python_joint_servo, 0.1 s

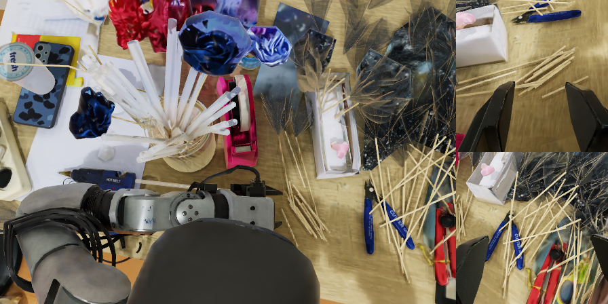R joints 22 -52 -62 -11 30 34 83, 179 -333 185, 67 45 -58, 54 -84 -3, 82. L joints -40 52 -58 -47 -38 42 1, 171 -45 78, 25 -81 -53, -97 -19 -17, 42. Camera 108 21 708, 21 5 -98, 23 -97 0
right.servo_j([0.391, -0.912, -1.080, -0.186, 0.526, 0.598, 1.442])
right.gripper.move(0.082)
left.servo_j([-0.704, 0.904, -1.018, -0.817, -0.660, 0.734, 0.013])
left.gripper.move(0.042)

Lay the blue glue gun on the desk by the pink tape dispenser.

left.servo_j([-0.675, 1.006, -1.020, -0.842, -0.634, 0.671, -0.053])
left.gripper.move(0.043)
